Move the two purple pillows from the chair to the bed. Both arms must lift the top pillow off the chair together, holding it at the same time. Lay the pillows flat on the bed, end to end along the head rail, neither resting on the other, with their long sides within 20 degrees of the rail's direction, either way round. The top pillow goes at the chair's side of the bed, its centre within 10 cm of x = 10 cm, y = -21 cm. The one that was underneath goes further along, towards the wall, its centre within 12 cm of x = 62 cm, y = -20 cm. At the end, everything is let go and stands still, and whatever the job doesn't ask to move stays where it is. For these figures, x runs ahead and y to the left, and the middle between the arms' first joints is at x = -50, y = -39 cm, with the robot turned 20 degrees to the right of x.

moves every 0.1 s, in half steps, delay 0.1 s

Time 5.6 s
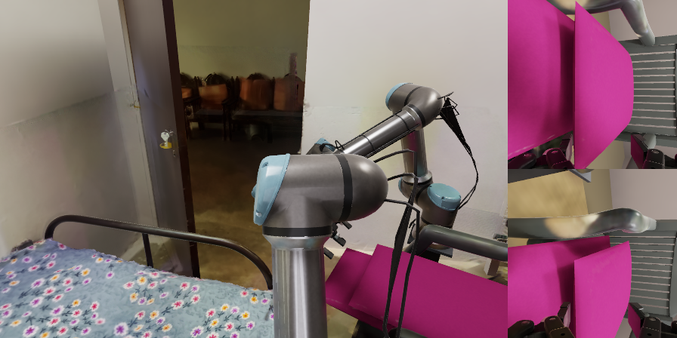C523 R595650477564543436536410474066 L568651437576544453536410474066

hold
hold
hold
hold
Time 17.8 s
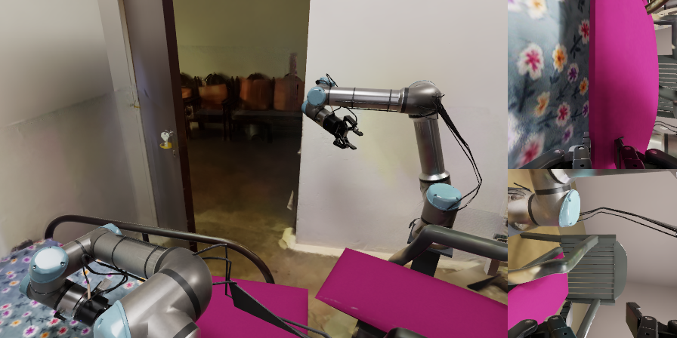C523 R609595540553529420520404479061 L426685392587547487546412491026

L498504498
hold
hold
hold
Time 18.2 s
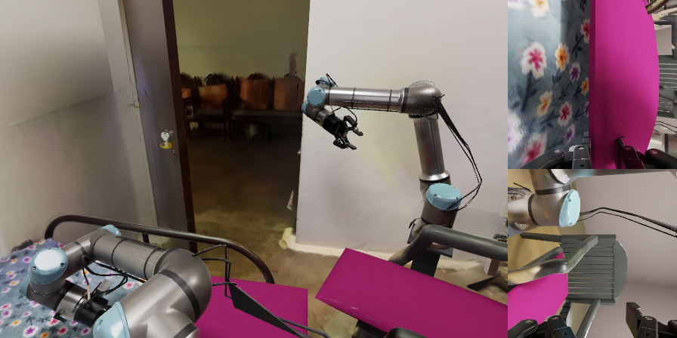C523 R609595540553529420520404479061 L426685392587547487546412491026

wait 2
L498498500500500502536
L496498501500500502536
L490492502501500504536
L484486503502500508536
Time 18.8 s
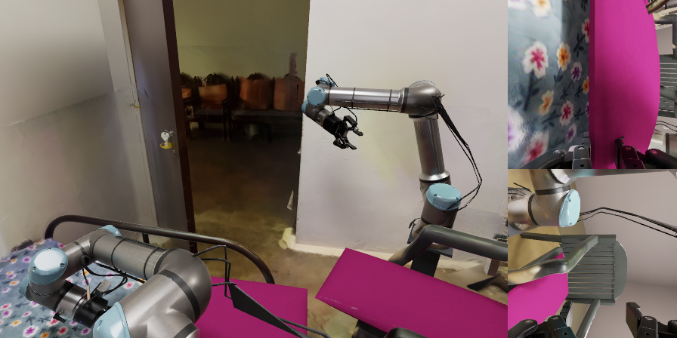C523 R609595540553529420520404479061 L426686392587547487546412490027

L469458509504500520533
L454436514506500529517
L474384524507502533500
L498340531507506533500
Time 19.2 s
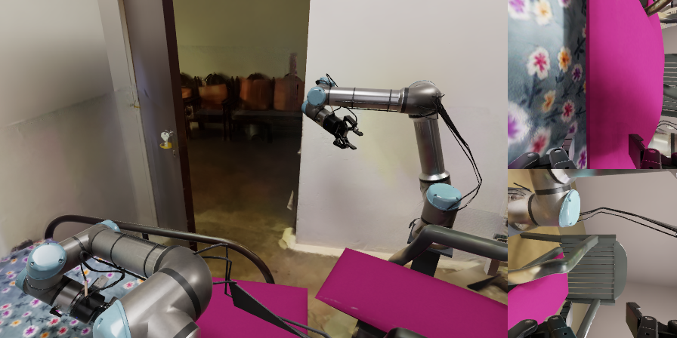C523 R609595540553529420520404479061 L423684392585551487550414489062

L542314544506508529500
L579302555505512525500
L621318568502514520500
L650338581501516514500
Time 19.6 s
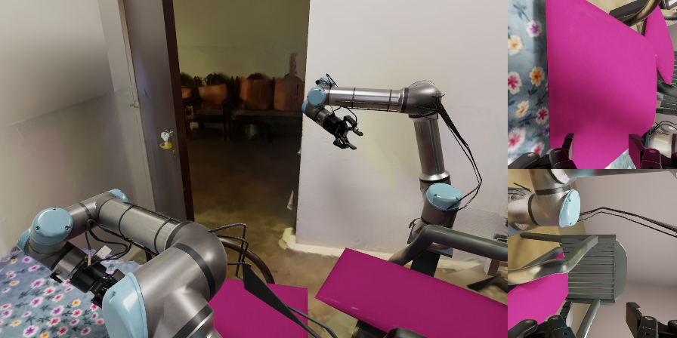C523 R609595540553529420520404479061 L425662398576564486562423485062

L679376593500518508500
L699410601498518502500
L713442606498520498500
L721464608497520495500
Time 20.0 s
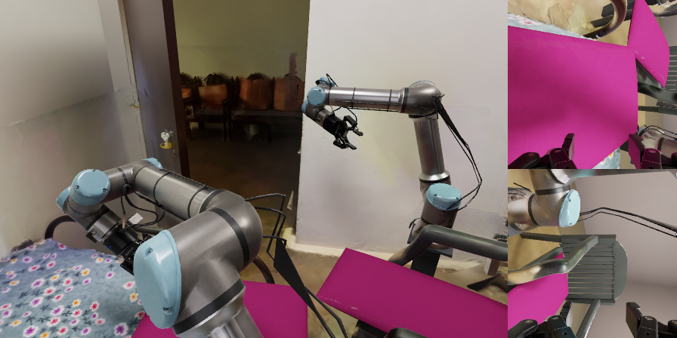C523 R609595540553529420520404479061 L444646408572567481564426480062

L724480610496520493500
L726488610494520493500
L728492609494520493500
L728492609494520493500
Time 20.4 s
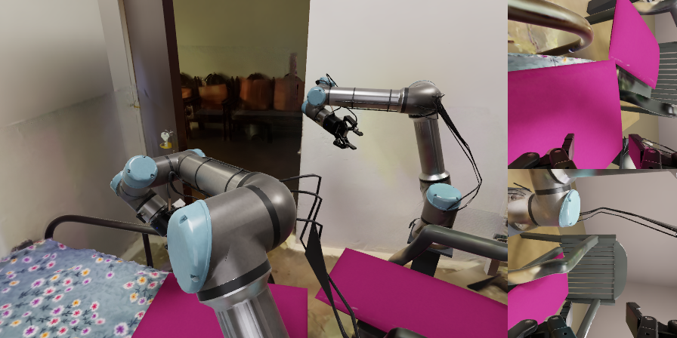C523 R609595540553529420520404479061 L470643422571565474561424476062

L728494609494520493500
L728496611494520491500
L724508612494518489500
L722520612494518489500
